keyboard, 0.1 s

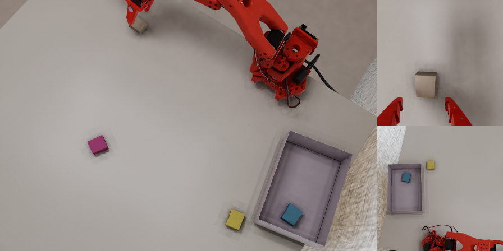R -92 724 467, -14 99 0, 64 9 76, 38. Camera 766, 0 95 31, 100 0 0

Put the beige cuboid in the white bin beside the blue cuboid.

> f7 s1
